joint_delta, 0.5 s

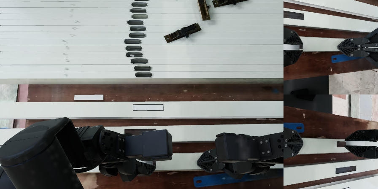R joints -10 -63 39 -143 -9 51 48, 267 -102 37, 0 52 -85, 100 2 1, 0. L joints -36 44 -62 -147 8 83 -46, 259 26 61, 0 -46 -89, -100 -1 1, 13. Camera 157 43 781, 35 0 -94, -1 -100 0

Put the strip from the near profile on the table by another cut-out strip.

R498500505505504509501500 L497504508491502498497487
